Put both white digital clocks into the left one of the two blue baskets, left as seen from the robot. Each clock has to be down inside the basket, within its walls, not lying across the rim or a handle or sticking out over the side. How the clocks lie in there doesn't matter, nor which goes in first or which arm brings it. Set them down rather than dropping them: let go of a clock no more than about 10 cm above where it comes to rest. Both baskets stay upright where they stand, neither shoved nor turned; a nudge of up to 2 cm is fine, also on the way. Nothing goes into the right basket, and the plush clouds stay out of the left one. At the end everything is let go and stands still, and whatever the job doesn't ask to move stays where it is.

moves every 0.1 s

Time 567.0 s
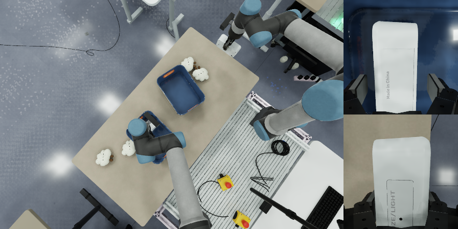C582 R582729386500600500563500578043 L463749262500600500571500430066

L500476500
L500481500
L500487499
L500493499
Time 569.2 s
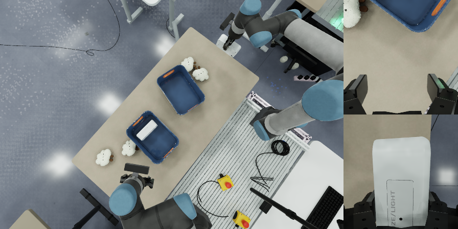C582 R582729386500600500563500578043 L464701202500600500599500487066

L521477404499473500500
L522484413499475500500
L521489421499477499500
L518494436499482499500
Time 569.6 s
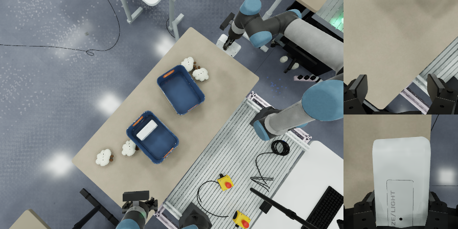C582 R582729386500600500563500578043 L469696180500600499600500508066

L512498457499487499500
L508501474499493500500
L504502486499496500500
L502503493
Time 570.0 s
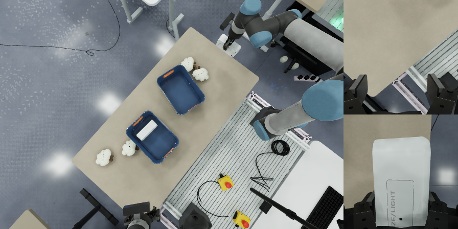C582 R582729386500600500563500578043 L471695172500600499599500516066

L501503497
L501503498
L501503499
L500502499
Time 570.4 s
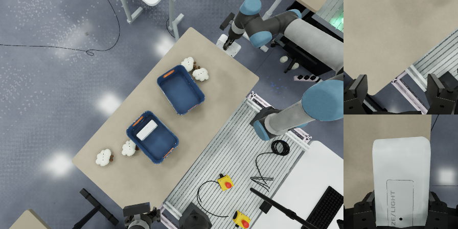C582 R582729386500600500563500578043 L472695172500600499599500517066

hold
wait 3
R494500498500499500490
R479498493500494500490
R456496485500488500490
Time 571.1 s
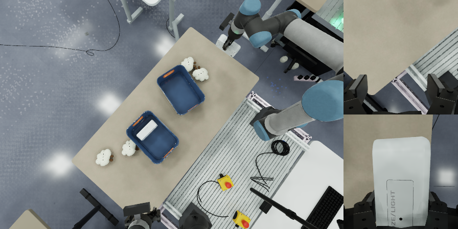C582 R580729385500600500561500579043 L472695171500600498599500517066

R427495473500479500490
R399494456500471499490
R373493436500463499490
R395495444500470499490
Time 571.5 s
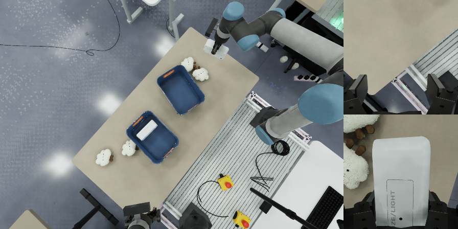C582 R559727377500600500543500590043 L472696171500600498599500517066

R382495424500465500490
R413497440500474500490
R396497415500468500490
R421499431500475499490
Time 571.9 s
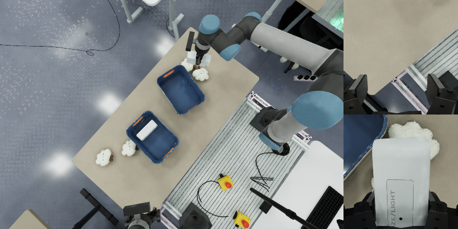C582 R534725360499600501519500598043 L472696171500600498599500517066

R402499401499468499490
R426500420499475499490
R410500387499467499490
R432501410500474500490
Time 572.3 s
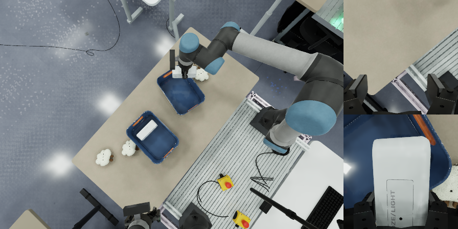C582 R514724339500600500495500600043 L472695172500600498599500517066

R420501375500467500490
R440502401500475500490
R433503369500468499490
R451503397500476499490
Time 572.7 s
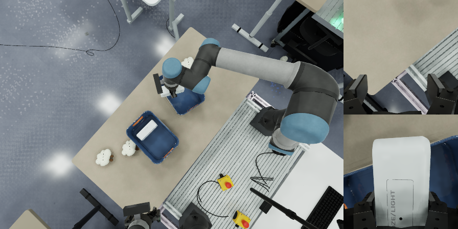C582 R497723313499600500472500596043 L472695172500600498599500517066

R449504368500470499490
R463504398500477499490
R463505374500473499490
R474505403500479499490
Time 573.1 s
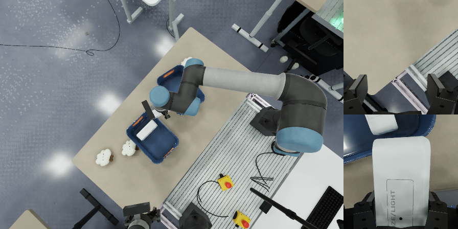C582 R487723285500600500452500588043 L472695172500600498599500517066

R476505386500476499490
R481506380500475499490
R486506382500476500490
R491506401500480500490
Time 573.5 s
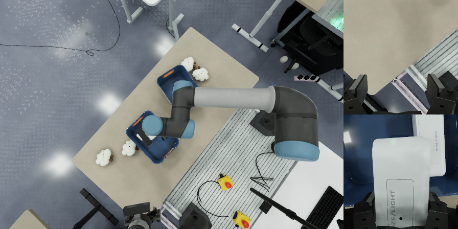C582 R481724258500600500436500577043 L472695172500600498599500517066

R495506431500486500490
R498505458500492499490
R499505478500496499490
R500504489
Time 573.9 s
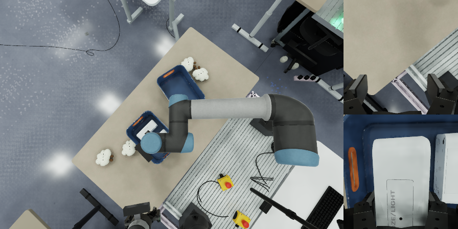C582 R480724245499600500429499571043 L472695172500600498599500517066

R500504495
R500504497
R500504499
R500503499
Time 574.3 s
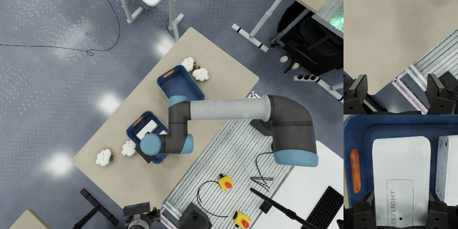C582 R480725244500600500429500570043 L472695172500600498599500517066

hold
hold
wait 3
R498518500
R495559498
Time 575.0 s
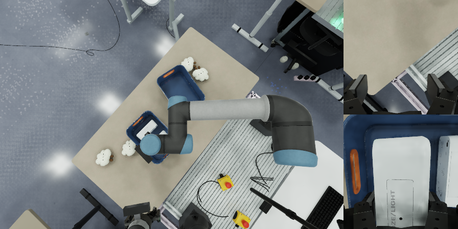C582 R480726244500600500429500570043 L472695172500600498599500517066

R496599496
R499610495
R501589495
R503560497
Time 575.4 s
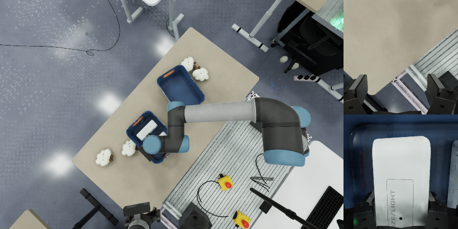C582 R479748243500600500429500570043 L472695172500600498599500517066

R503534498
R502518499
R502509499
R501505500
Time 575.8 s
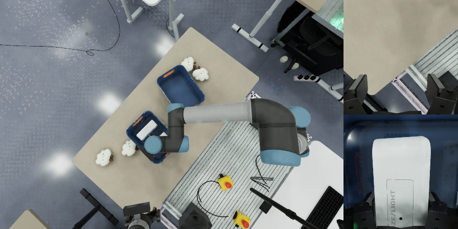C582 R480754243500600500429500570043 L472695172500600498599500517066

R501503500
hold
hold
hold
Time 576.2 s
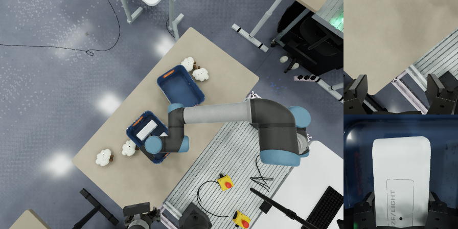C582 R480755243500600500429500570043 L472695172500600498599500517066

hold
R500499500500499500522
R500499500500499500522
R500499500500499500522
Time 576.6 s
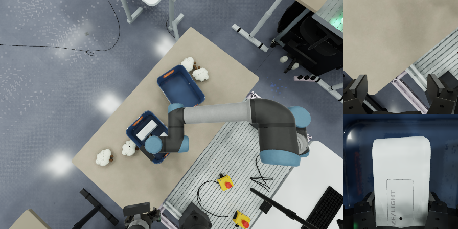C582 R480755243500600500429500570046 L472695172500600498599500517066

R500499500500499500522
R500499500500500500518
hold
hold
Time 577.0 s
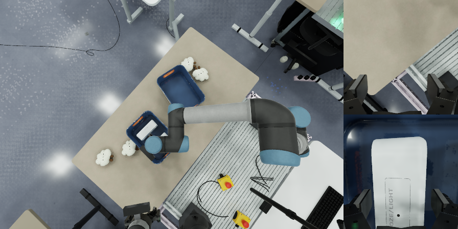C582 R480755243500600500428500570065 L472695172500600498599500517066

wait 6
R499493500
R500487500
R500481500
R500477500
R500475500
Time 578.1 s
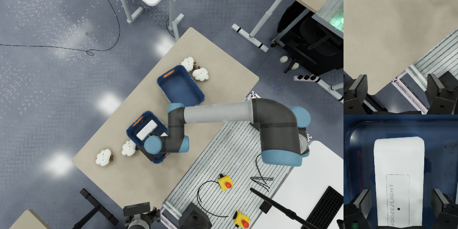C582 R480752243500600500429500570065 L472695172500600498599500517066

R500474500
R500474500
R500474500
R500479500
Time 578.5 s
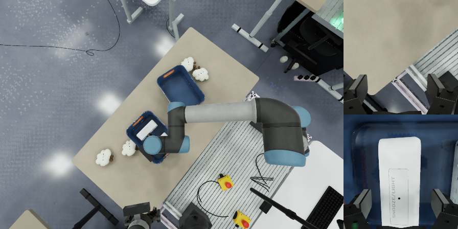C582 R480746243500600500429500570065 L472695172500600498599500517066

R500478500500500500519
R500478500500500500519
R500476500500500500519
R500475500500500501519
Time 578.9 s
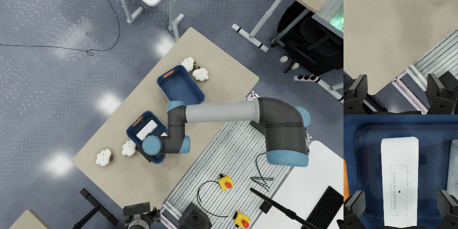C582 R480741243501600500429500570081 L472695172500600498599500517066

R499474500500500501506
R499474500
R500473500
R500473500
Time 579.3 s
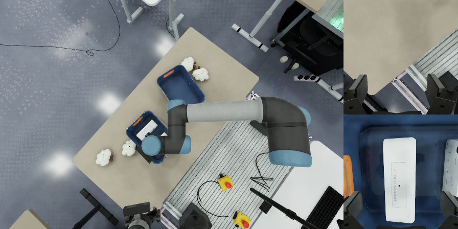C582 R480735243500600500429500570085 L472695172500600498599500517066

R500478500
R500484500
R500490500
R500494500
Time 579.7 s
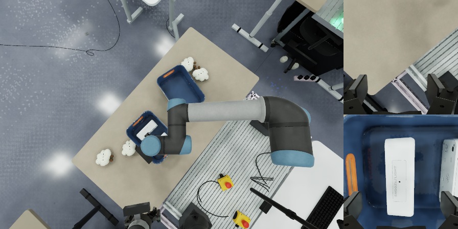C582 R480731243500600500429500570085 L472695172500600498599500517066

R500496500
R500498500
hold
hold
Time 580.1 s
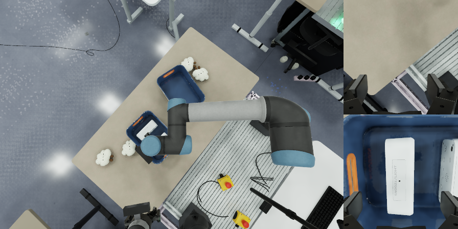C582 R480730243500600500429500570085 L472695172500600498599500517066

hold
hold
hold
hold
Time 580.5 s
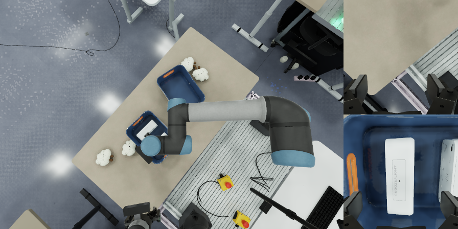C582 R480730243500600500429500570085 L472695172500600498599500517066

hold
hold
hold
hold
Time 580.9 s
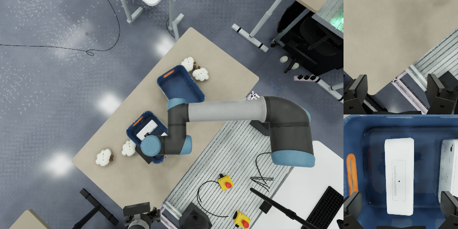C582 R480730243499600500429500570085 L472695172500600498599500517066

hold
hold
hold
hold
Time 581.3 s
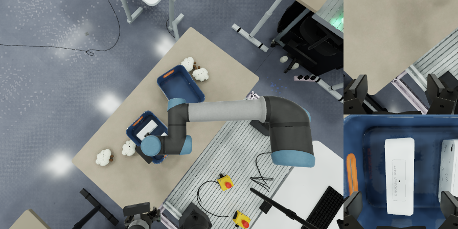C582 R480730243500600500429500570085 L472695172500600498599500517066

done
